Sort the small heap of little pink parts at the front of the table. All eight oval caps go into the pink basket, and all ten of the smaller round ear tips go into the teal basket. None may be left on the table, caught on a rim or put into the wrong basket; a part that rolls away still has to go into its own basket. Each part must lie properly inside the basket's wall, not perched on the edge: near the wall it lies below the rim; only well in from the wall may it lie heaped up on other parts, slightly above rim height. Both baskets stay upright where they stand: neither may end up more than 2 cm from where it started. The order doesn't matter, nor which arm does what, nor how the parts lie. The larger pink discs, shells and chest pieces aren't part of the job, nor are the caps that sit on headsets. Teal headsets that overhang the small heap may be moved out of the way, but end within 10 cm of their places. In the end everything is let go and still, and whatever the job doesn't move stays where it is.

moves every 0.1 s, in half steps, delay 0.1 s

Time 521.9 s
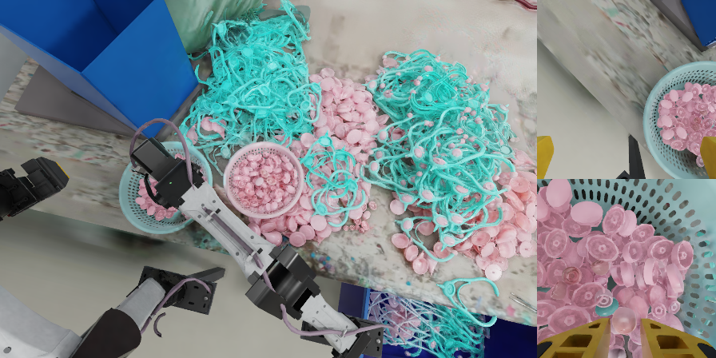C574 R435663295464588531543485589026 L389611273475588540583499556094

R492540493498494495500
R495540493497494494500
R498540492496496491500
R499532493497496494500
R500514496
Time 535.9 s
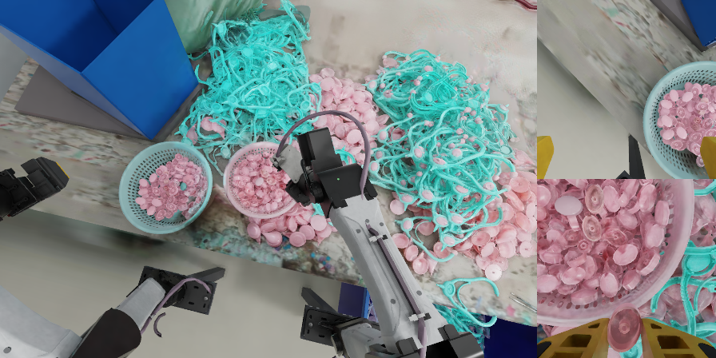C574 R513653291484595527567490574018 L389611273474588540583499556094

R427532538493486487490
R427542538493486487490
R432548533492486486490
R456542522494490490490
R468552517496490491490
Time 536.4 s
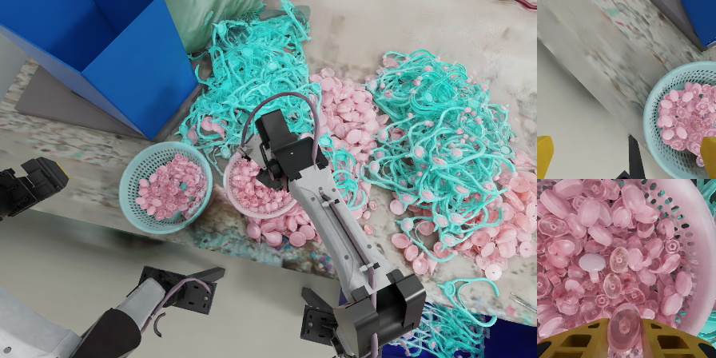C574 R499656297486596523558489581018 L389611273474588540583499556094

R477556513496490491490
R474562515496488491490
R475562512494488490490
R478552511496490491490
R481544510498492492490
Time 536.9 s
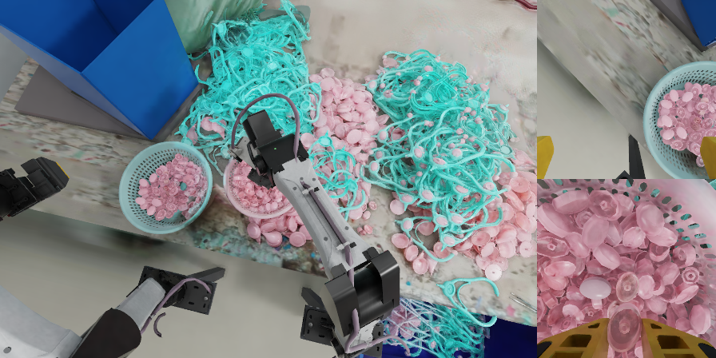C574 R494663300488597520553490584018 L389611273474588540583499556094

R484540509499492493490
R487538507498494495490
R490540506497492494490
R491540504496490491490
R489544503496488491490
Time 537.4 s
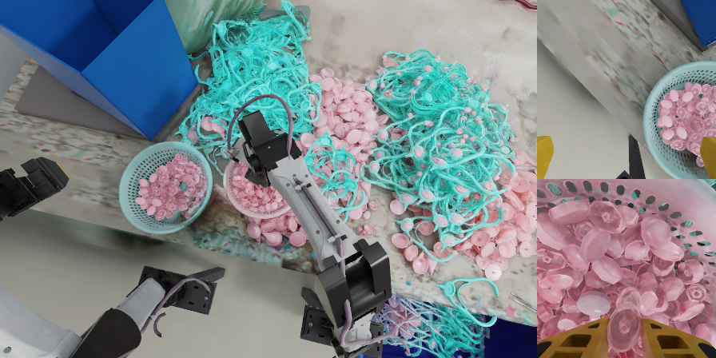C574 R493666301488597520551489585018 L389611273474588540583499556094

R490542501496488491490
R491536500497490494514
R493530501497494494512
R496528500498496495508
R496528500498496495500
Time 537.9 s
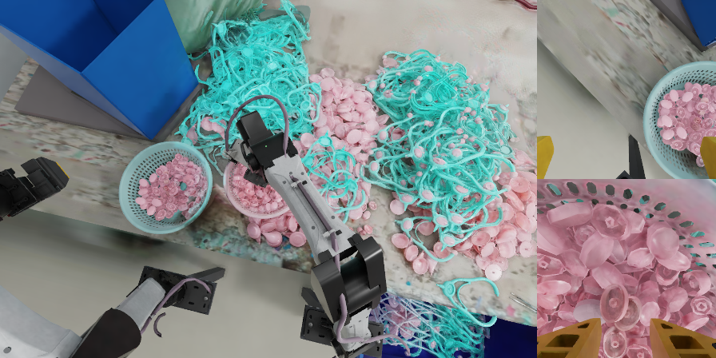C574 R492668301489598519547489587029 L389611273474588540583499556094

R496530498497496494500
R497528496497498494500
R499520497
R501508498
hold
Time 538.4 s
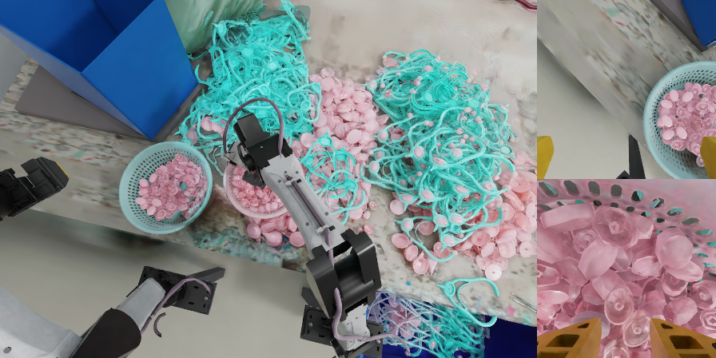C574 R491671301491598518546488588029 L389611273474588540583499556094

R502504496
R502504496
R502504496
R502504496
R502502496
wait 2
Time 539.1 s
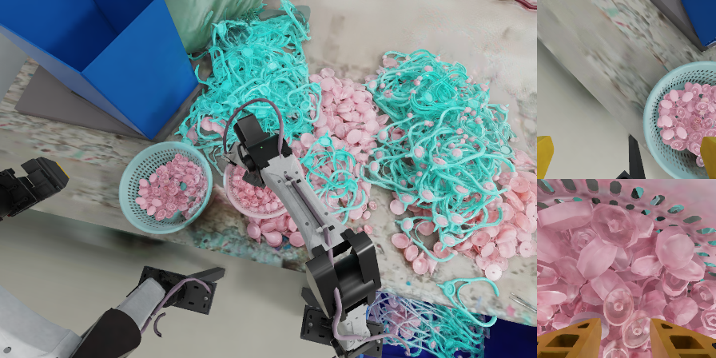C574 R491671301491598518546488588029 L389611273474588540583499556094

hold
R518458492
R537420486
R566396479503504506500
R584372489516508513500
R596390486516510516500
R592430473509508512500
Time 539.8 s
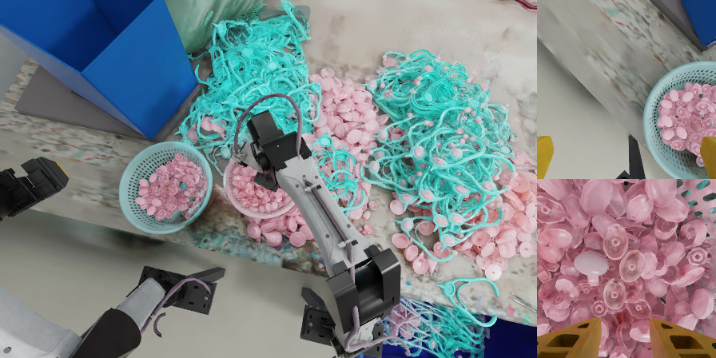C574 R504658296492598518550488586029 L389611273474588540583499556094

R580466466503504511500
R575482466501504510500
R578478470505504512500
R579474472508504511500
R577474471509504512500
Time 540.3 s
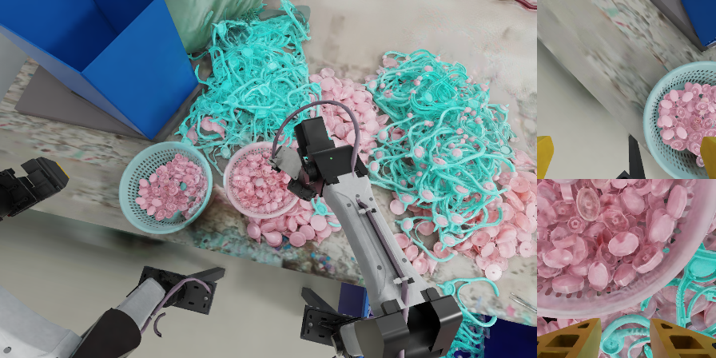C574 R520657290491598517555491583029 L389611273474588540583499556094

R575478470509502512500
R575480470508502511500
R575480470508502511500
R574482472508502511500
R573482471510500510500
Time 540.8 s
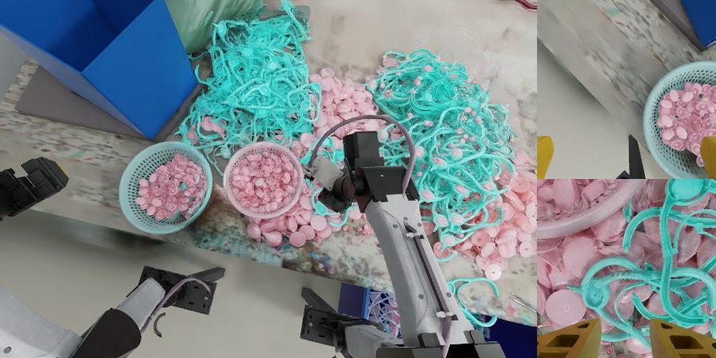C574 R538657283488597519561492579029 L389611273474588540583499556094

R573482471510500510500
R573482471510500510500
R573484471510500510500
R571494470510500510500
R569502469509500509500
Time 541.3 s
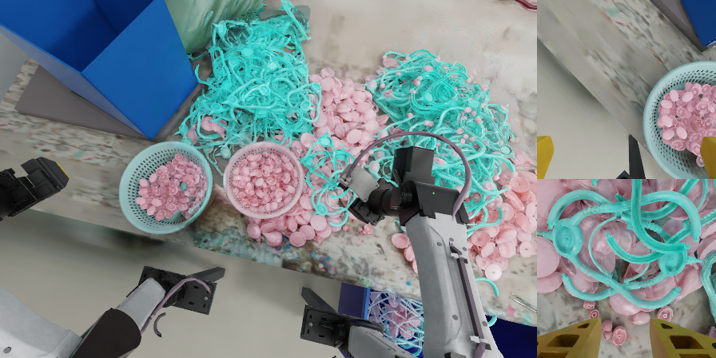C574 R555657277485596522567493574029 L389611273474588540583499556094

R565506472509500509500
R556522480511500508500
R547540485511500508500
R536550483509500509500
R520556488506500510500
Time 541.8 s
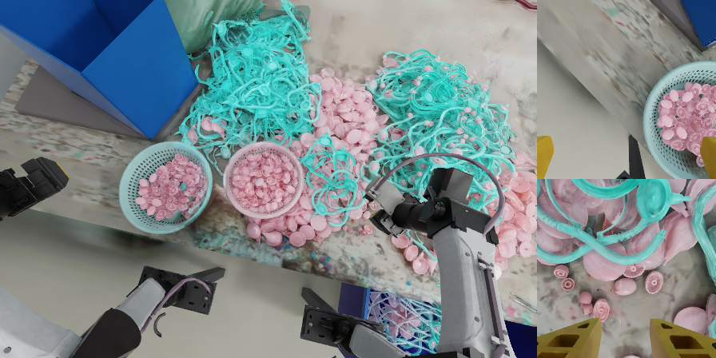C574 R569664272484595526571493570029 L389611273474588540583499556094

R506556497503500511500
R496550498503500511500
R496540500503502511500
R496530498501502510500
R496524498502502508500
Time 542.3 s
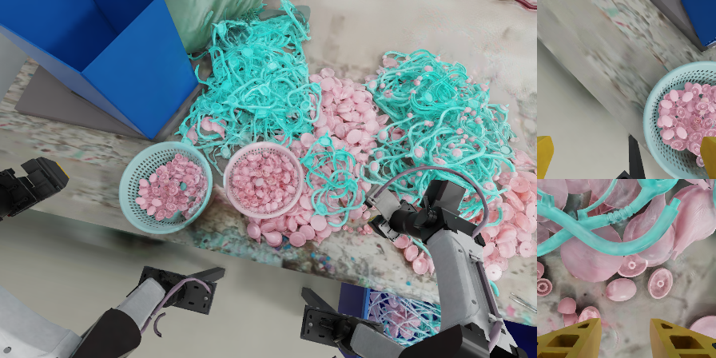C574 R572675271482594528571494570029 L389611273474588540583499556094

R498520499502502508500
R498512499502502508500
R497512501502504508500
R499512502503504506500
R497516501502504508500
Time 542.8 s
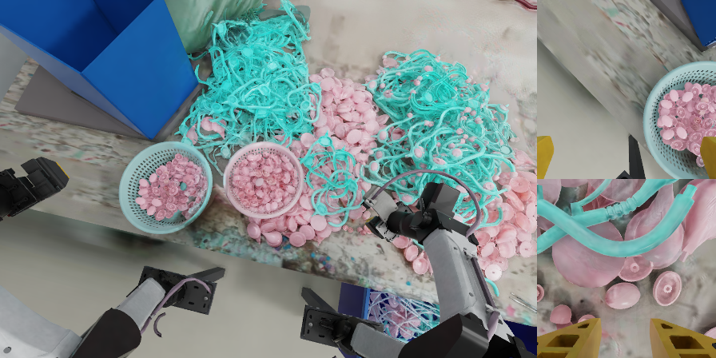C574 R571679271481594529572493569029 L389611273474588540583499556094

R498516499501504507500
R498510499501504507500
R498504499501504507500
R499500502502504508500
R499500502502504508500
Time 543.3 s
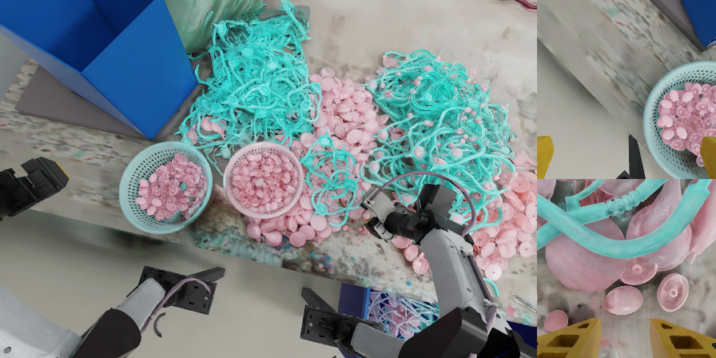C574 R571681271481594528572494569029 L389611273474588540583499556094

R490506506504502514500
R484510509506502519500
R481510510504502518500
R487510507503502515500
R494510506500502512500
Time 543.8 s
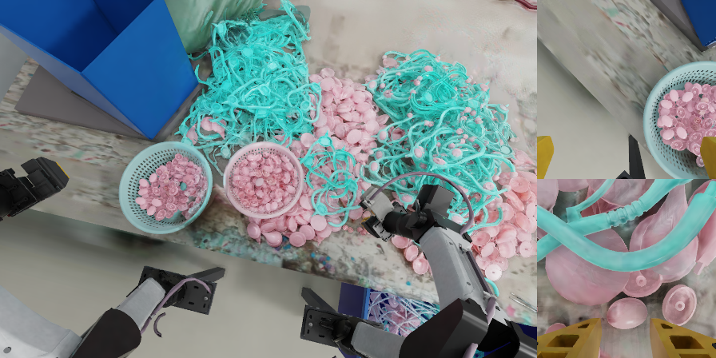C574 R570683272475592529572497569029 L389611273474588540583499556094

R497514505500502509500
R499514506501502507500
R501514507
R501514503
R500510500
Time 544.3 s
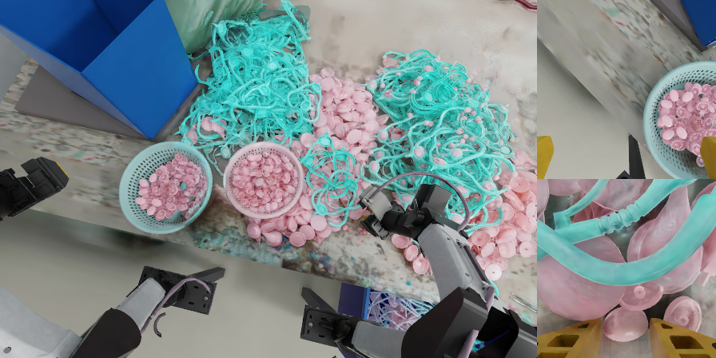C574 R569686273472592529572500569029 L389611273474588540583499556094

hold
hold
hold
hold
hold
hold
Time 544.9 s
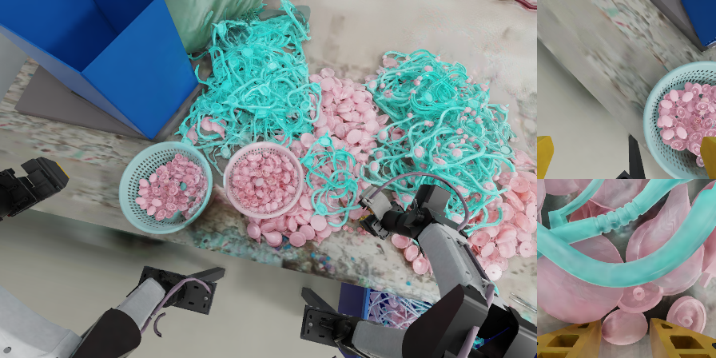C574 R569686274472591530572500569029 L389611273474588540583499556094

R498502499497500501481
R499502497497500501481
R499502497497500501486
R499502497497500501486
R499502497497500501486
R506488497501502498490
R515476497505506496490
R518454487505508496490
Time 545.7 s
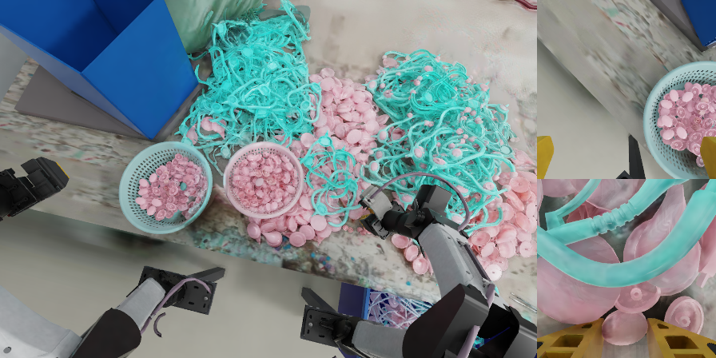C574 R569686274471591531573500568025 L389611273474588540583499556094

R520434479508510493490
R522388494512508491490
R518352505515504490490
R519380519516500488490
R526418532522500485490
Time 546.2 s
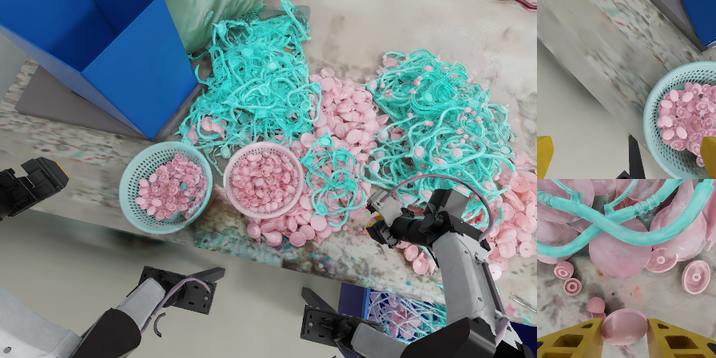C574 R570671268470591528576504565025 L389611273474588540583499556094

R517454518515500490490
R512466511511500492490
R514466512512500491490
R513464514512500491490
R513466514511500492490
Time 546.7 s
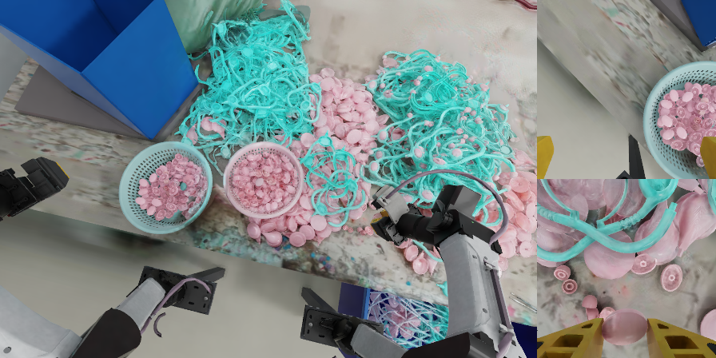C574 R571669269472591531576502565025 L389611273474588540583499556094

R510474510508500493490
R505490503
hold
hold
hold
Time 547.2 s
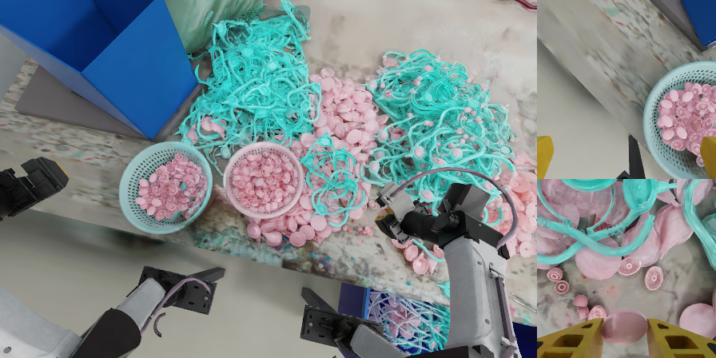C574 R572666271475591534576497565025 L389611273474588540583499556094

R465472506497494496490
R431444515497488494490
R415440527500486491490
R416452529503490490490
R421474521497496494490
R420490518492496493490
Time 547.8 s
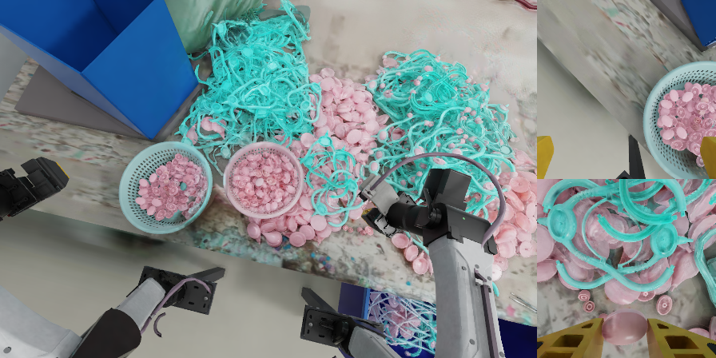C574 R557656274476592531568493573025 L389611273474588540583499556094

R421494521495496493490
R419496520495496493490
R418500521495498493490
R418500526496498491490
R419506527495498493490
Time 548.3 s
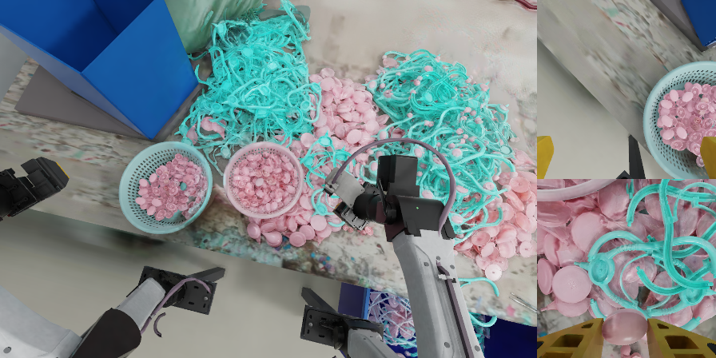C574 R539654277478594528562491578025 L389611273474588540583499556094

R419512527493498492490
R419516527493498492490
R418516526493496492490
R418514526493496492490
R416514525494496490490
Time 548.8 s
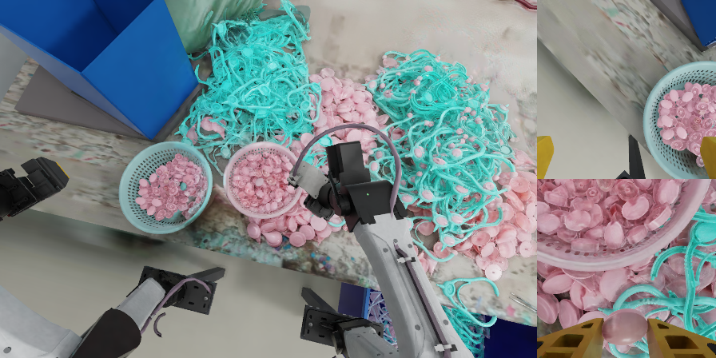C574 R522653282481595525555490583025 L389611273474588540583499556094

R415516522494496490490
R416524520492496489490
R418532521492496489490
R418538521492496489490
R430554516492494489490
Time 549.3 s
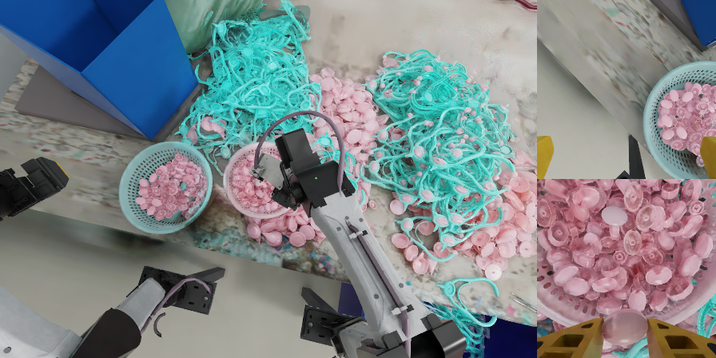C574 R506654286483596522549489586025 L389611273474588540583499556094

R443562512494496490490
R458564511494496490490
R464556512496496491490
R467546510498496495490
R473542508498496495490
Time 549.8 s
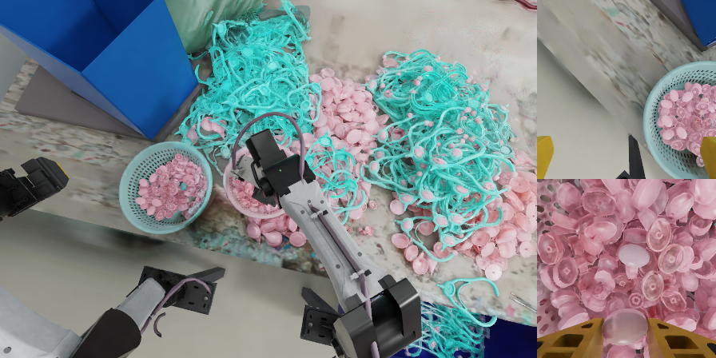C574 R496663289487597518545489589025 L389611273474588540583499556094

R479540505498498495490
R483542502497498494490
R483540502497498494490
R484542500496496495490
R484542500496496495490
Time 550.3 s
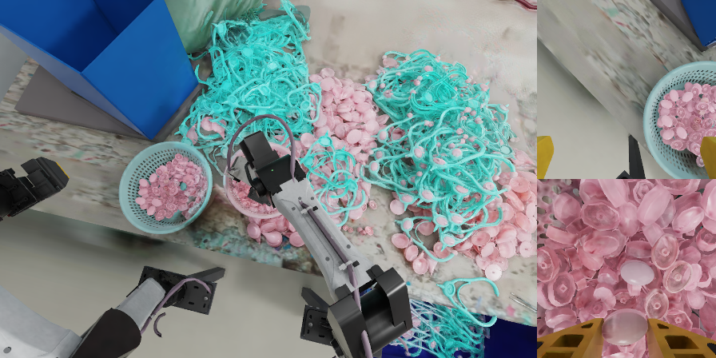C574 R494666290488598518543489589025 L389611273474588540583499556094

R485540499496496495490
R486536497496496495514
R489532496496498495512
R490530497497498496508
R490528497
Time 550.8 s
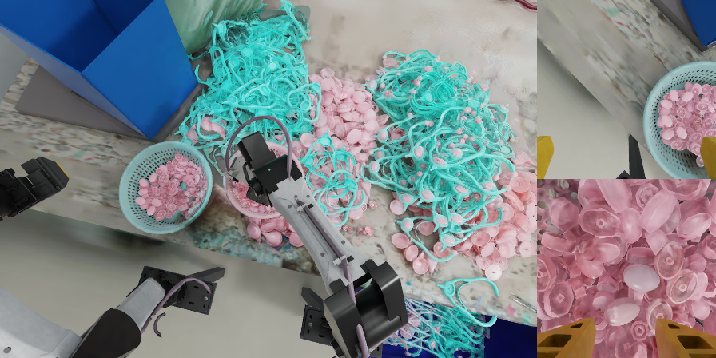C574 R493668290488597518543489590037 L389611273474588540583499556094

R491528495496498495500
R493530492494498494500
R494526494496498495500
R497516496
R498506499
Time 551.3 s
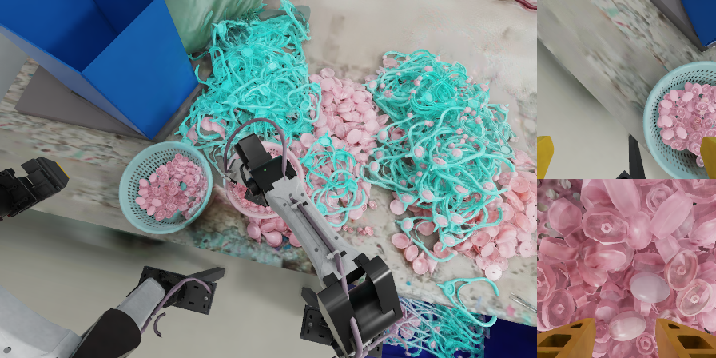C574 R492671290489598517542489590037 L389611273474588540583499556094

R501504498
R502504496
R502504496
R502504496
R502504496
R502504496
R502504496
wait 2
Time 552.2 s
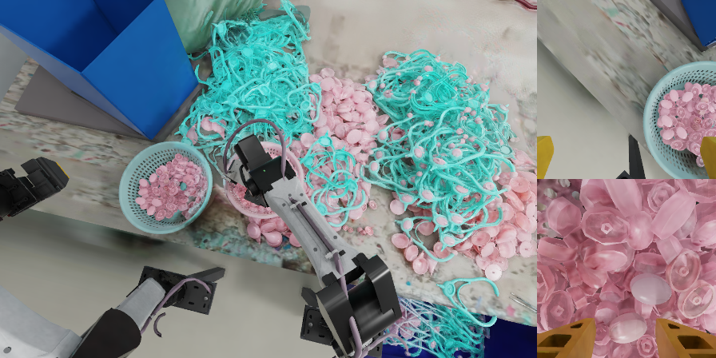C574 R492671289489598517542489590037 L389611273474588540583499556094

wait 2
R520460497
R540420494
R569398494505496507500
R586374513517494518500
R595388510518494521500
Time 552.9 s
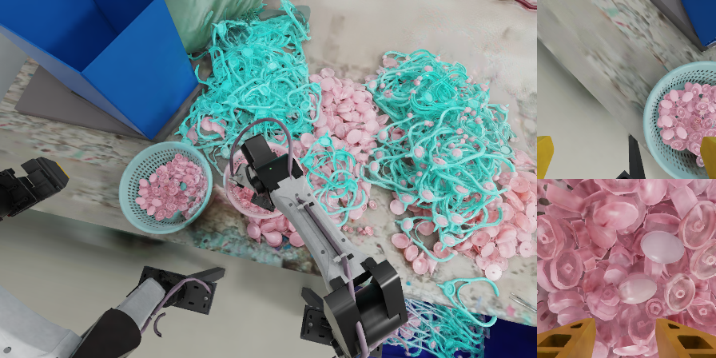C574 R499667286492599512542493590037 L389611273474588540583499556094

R592428491511490517500
R581464480504486514500
R579478477502484513500
R579476479504484514500
R579472479506484515500
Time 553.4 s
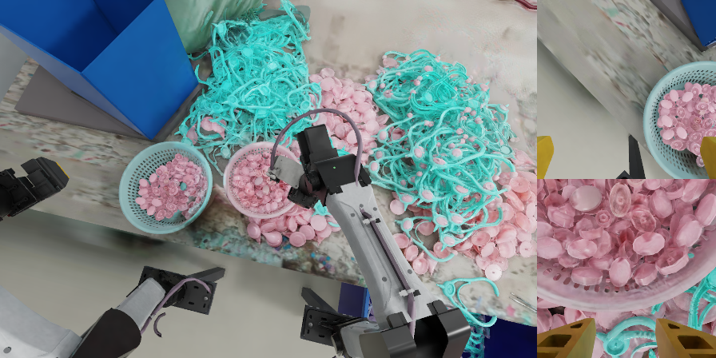C574 R519658286485598516543492590037 L389611273474588540583499556094

R578472481508484515500
R577476480508484515500
R577476480508484514500
R575476479508484514500
R575476479510484515500
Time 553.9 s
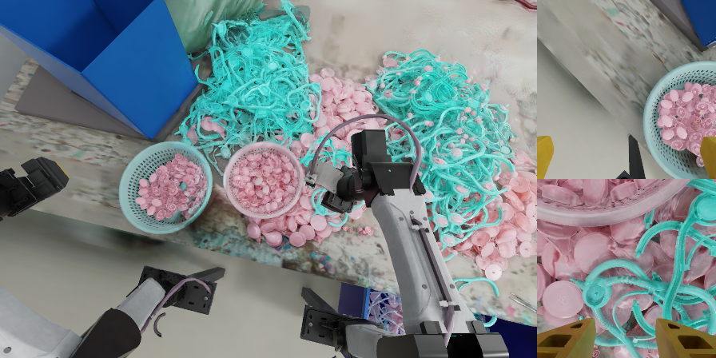C574 R539658283478596515541496591037 L389611273474588540583499556094

R574476481510484515500
R576478482510484515500
R574480486513484514500
R575484491513484514500
R573498496513484514500
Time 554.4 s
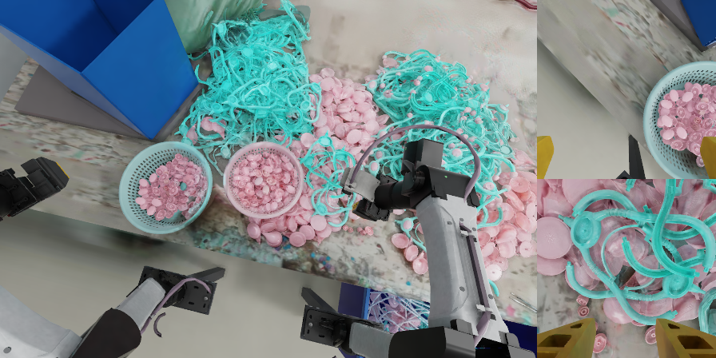C574 R555657279471595515540498592037 L389611273474588540583499556094

R571512500513484514500
R568516501514484512500
R550532504514486512500
R534542509515486510500
R518548510512488511500
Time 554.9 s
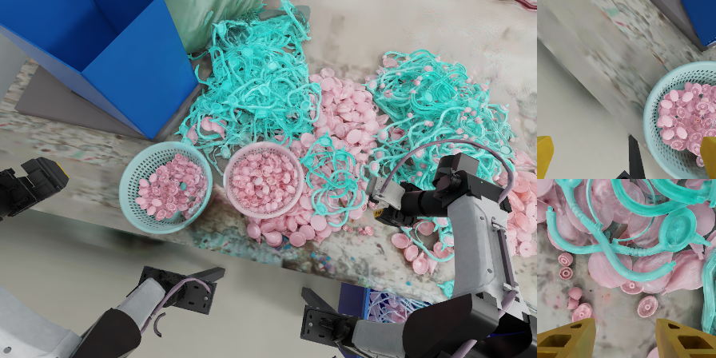C574 R570665277465592515536498593037 L389611273474588540583499556094

R507542499505490512500
R501536498506494510500
R499530502507496508500
R496526500505496507500
R496522500505498507500
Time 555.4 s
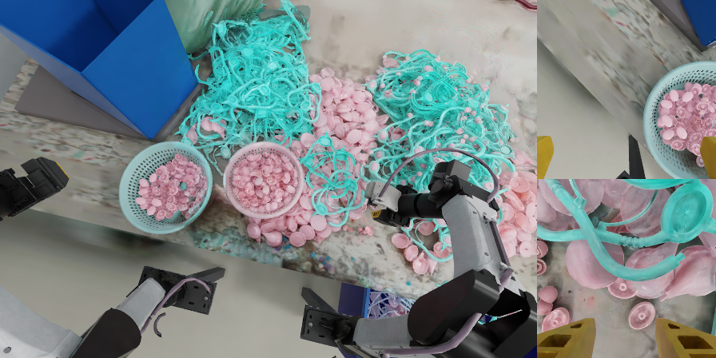C574 R571674277462591516532497595037 L389611273474588540583499556094

R496516500503498506500
R496512500503498506500
R495512502503498506500
R495514502505498507500
R495514502505498507500
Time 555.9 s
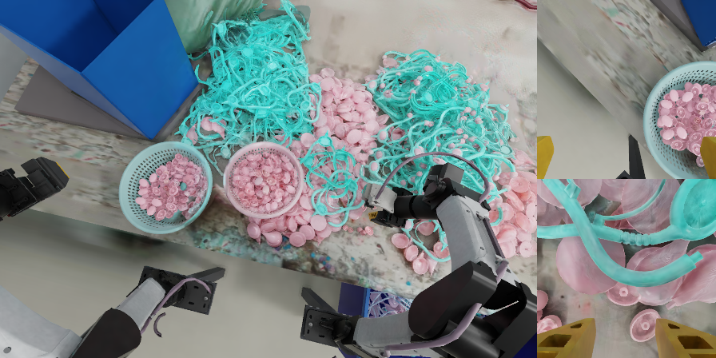C574 R571679277461591516532497595037 L389611273474588540583499556094

R496508500503498506500
R496500500503498506500
R497496501503498506500
R497496501503498506500
R496496503503498506500
R496494503503500506500
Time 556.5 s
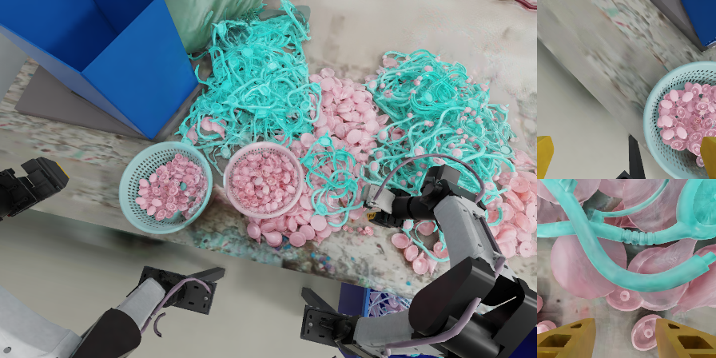C574 R571681277460591515531498595037 L389611273474588540583499556094

R499494502504500505500
R501494503
R502496501
hold
hold
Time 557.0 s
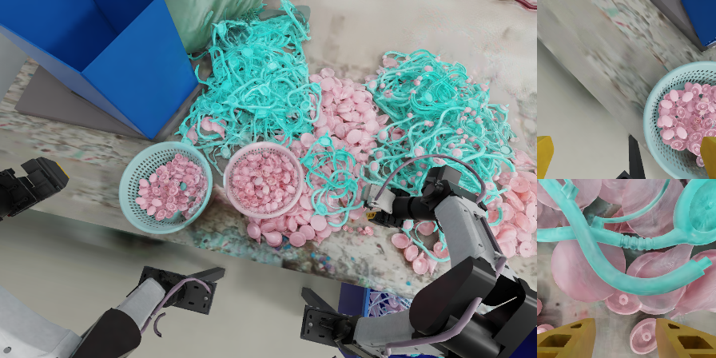C574 R570680278458589517531497595037 L389611273474588540583499556094

hold
R492502507502500508500
R483506511503502515500
R483508511505502516500
R487512507500502512500
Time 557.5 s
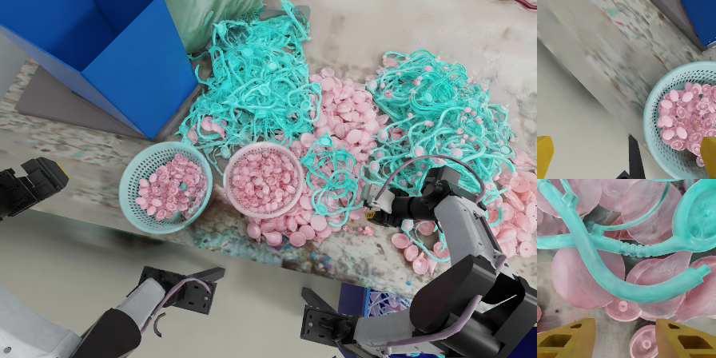C574 R568681278453587518532498595037 L389611273474588540583499556094

R492514502498500508500
R495520502497500505500
R497516501
R499514502498500504500
R498516499496500503500
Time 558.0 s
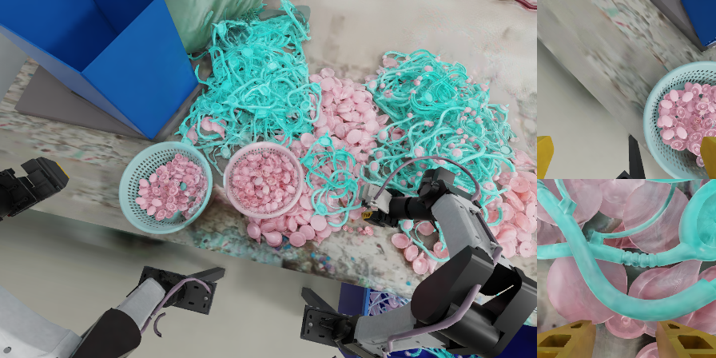C574 R567683278450585517532500595037 L389611273474588540583499556094

R498516499
R500510500
R502506501
R499506502
R499506502
R500506500
R500506500
R500506500
R500506500
R500506500
R500506500
R500504500
R500504500
R500506500
R500504500497500501474
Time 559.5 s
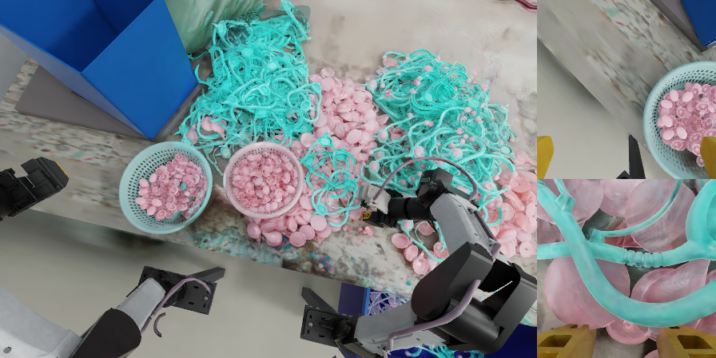C574 R567685278449585516532502595036 L389611273474588540583499556094

R500504500497500501474
R497500496497500501486
R500500496497500501486
R500502496497500501486
R511488497501504498490
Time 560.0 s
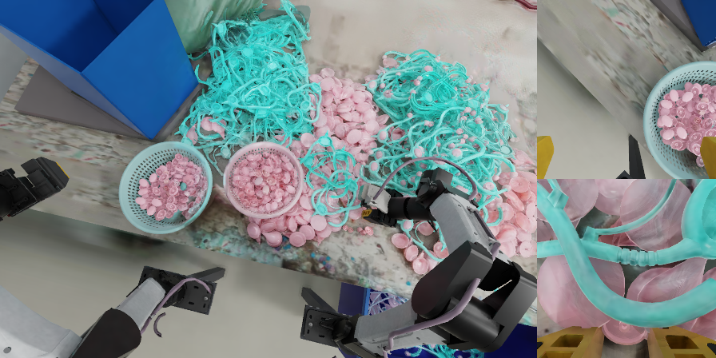C574 R567685279449584517532501595026 L389611273474588540583499556094

R520476497505506496490
R529454493508510493490
R538432489511512492490
R529386493512510491490
R520350502512506491490
R518376517516502488490
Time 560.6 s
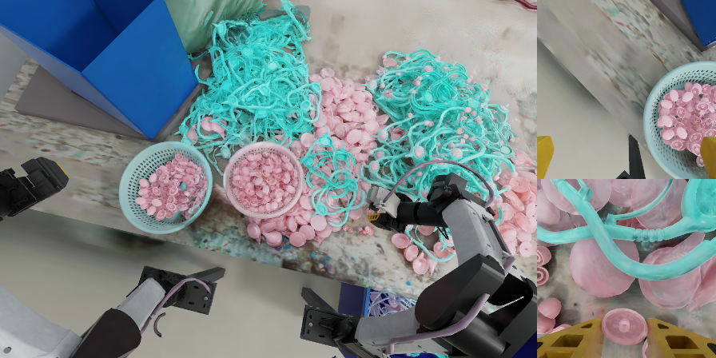C574 R570675274449584516537505593026 L389611273474588540583499556094

R520420522518502487490
R510460510511502492490
R506470506507502495490
R506470506507502495490
R506470506507502495490
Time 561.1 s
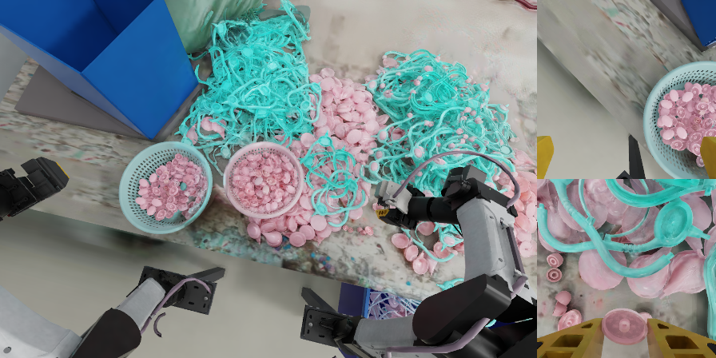C574 R572669276451585520537499593026 L389611273474588540583499556094

R508470507507502495490
R506474506507502495490
R505484503
R502496501
hold
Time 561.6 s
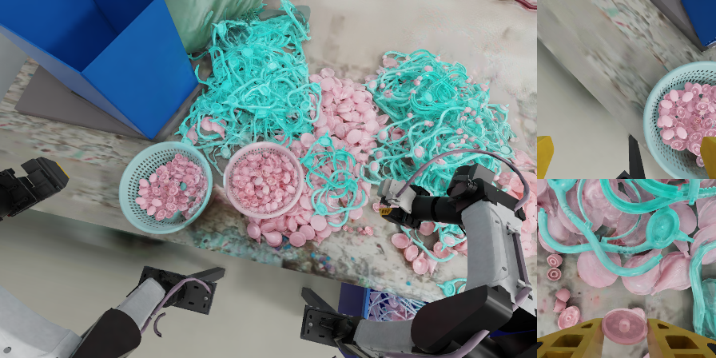C574 R572665277454585523538495592026 L389611273474588540583499556094

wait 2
R466476511498502495490
R434450521497504489490
R413444526496506486490
R410454528497508489490
R417474523492512489490
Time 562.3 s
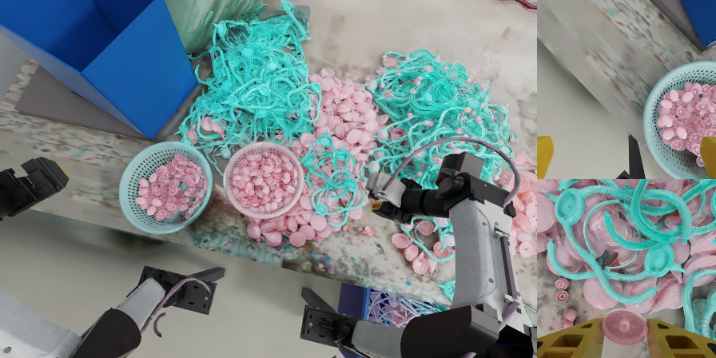C574 R563658280458588523538493592026 L389611273474588540583499556094

R420492525492514489490
R419498524492514489490
R419502520492514489490
R420508518490514490490
R419510520491514488490
